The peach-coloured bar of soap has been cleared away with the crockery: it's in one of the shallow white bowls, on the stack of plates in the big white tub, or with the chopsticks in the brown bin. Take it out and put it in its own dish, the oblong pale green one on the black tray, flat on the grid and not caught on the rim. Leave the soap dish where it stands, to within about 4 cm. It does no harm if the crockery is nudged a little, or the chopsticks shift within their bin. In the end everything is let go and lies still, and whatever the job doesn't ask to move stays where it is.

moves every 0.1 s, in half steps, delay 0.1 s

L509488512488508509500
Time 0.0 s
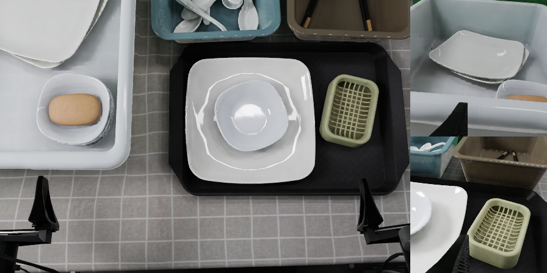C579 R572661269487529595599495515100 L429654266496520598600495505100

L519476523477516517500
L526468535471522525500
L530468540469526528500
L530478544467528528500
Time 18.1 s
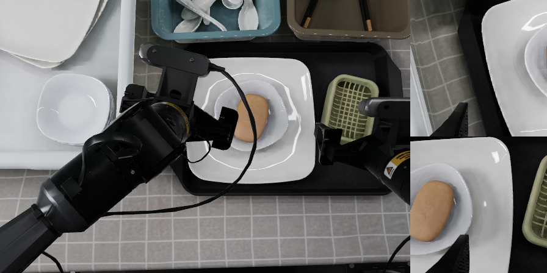C579 R555665288481582554598519506100 L492653292513591538597497474099

R461516512478506497471 L442476495516502499500
R449514514476506493471 L432480493518502499500
R435518515472510493485 L418478490518502497500
R457514510480508495500 L440482495514502499500
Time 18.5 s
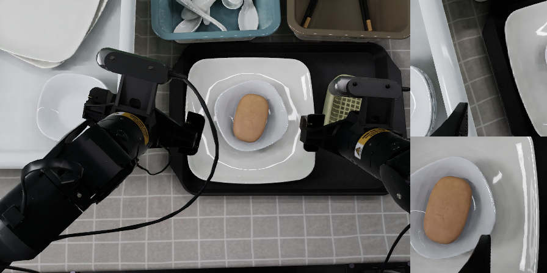C579 R546667291483589543598518501072 L481650291514588545597498474099

R458516508480508493500 L440484493516502499500
R449518510476508491500 L434486489518502497500
R435518511472512491500 L421486486520500497500
R458514506480510493500 L444488491514500497500
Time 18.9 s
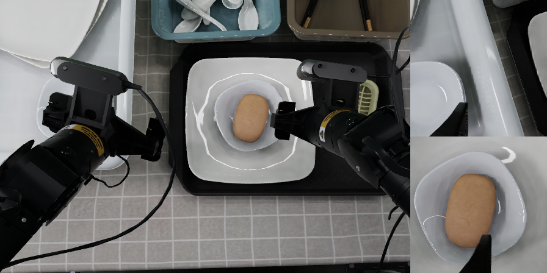C579 R537669293487594533599516494071 L469647290515584552597500474099

R464516504482510491500 L448490489514500497500
R466518502480508491500 L448492489514500497500
R464518504480508491500 L447492487516500499500
R470516503482508491500 L452492490514500499500
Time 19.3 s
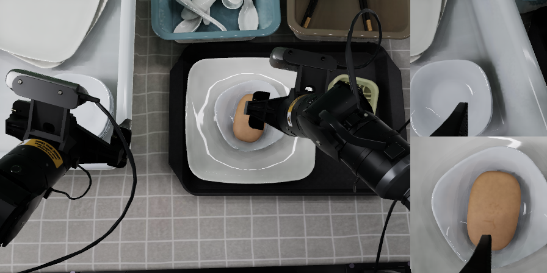C579 R529671295491597524599512488071 L459646288515580558597500475099

R474514499484508493500 L462492490512500499500
R484510497488506495500 L476494493510500498500
R486512495488506495500 L490496496506500498500
R486514497486506493500 L496498498
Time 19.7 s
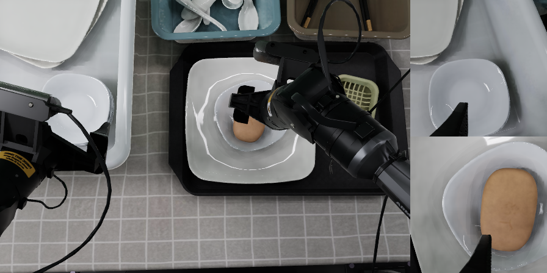C579 R525672296494598518598509484071 L453645287514577562597502475099

R486514497484508493500 L500498500
R486516495484508493500
R488514495484508493500
R486514495486506493500
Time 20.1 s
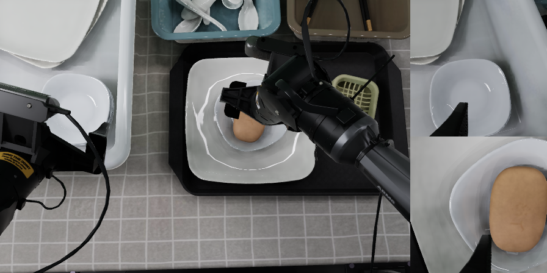C579 R522674296497599512598506480071 L453645287515577562597502476099

R490512496488506495500
R494508494490504496500
R498506494494502498500
R500504494
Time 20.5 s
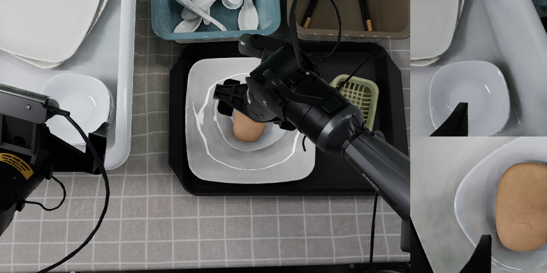C579 R520675296499600508597503477071 L453645287515576563597501475099

R502506494
R502506494
R502504496
R502504496
R502504496
hold
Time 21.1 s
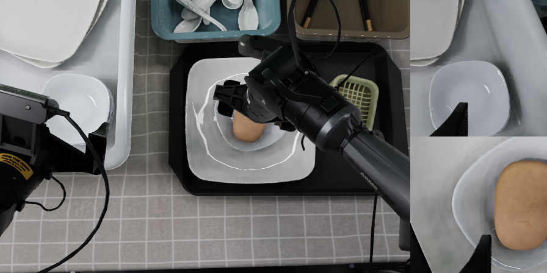C579 R521675296499600507597502477071 L453645287515576563597501475099

hold
R500528504496502498500
R498548508494502498500
R498552510494502498500
R498548508
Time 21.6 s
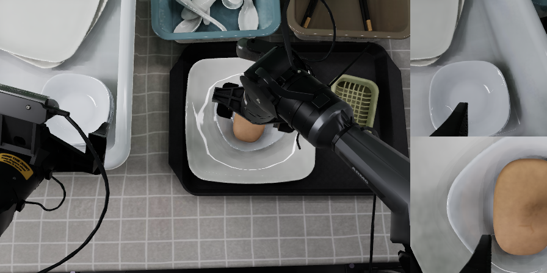C579 R520680296502600504597499477071 L453645287515576563597501475099

R500542510
R500536510
R502530510
R502518508
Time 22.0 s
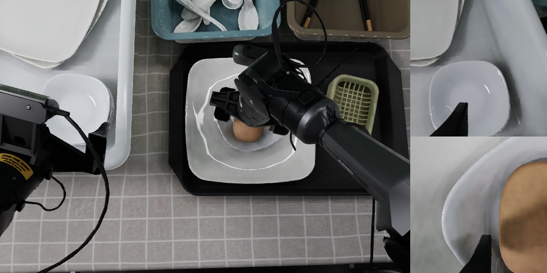C579 R520686296502600502597498476071 L453645287515576563597501475099

R502516508
R502516508
R502520508
R502518506
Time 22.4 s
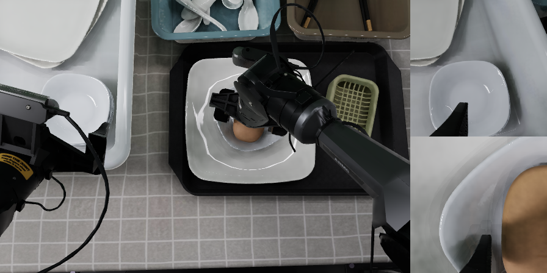C579 R520689296502600502597499476071 L453645287515576563597501475099

R504514506
R504512506
R502510506
R502508508
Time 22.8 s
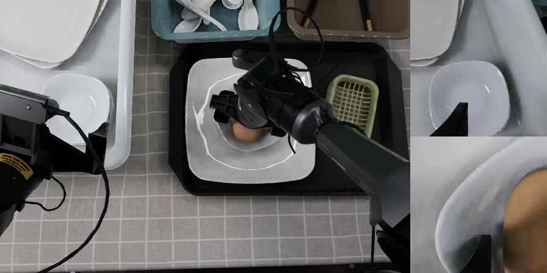C579 R520691296502600502597499477071 L453645287515576563597501475099

R504504508502500500495
R504504506502500500495
R504502506502502502490
R504502508502500502490
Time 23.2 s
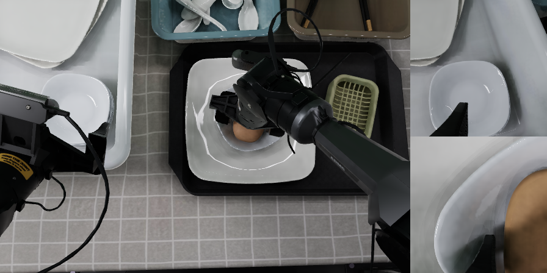C579 R520692296502600502597499476065 L453645287515576563597501475099

R502502506502500500490
R500500504500500500490
R500500502500500500495
R500500502500500500495
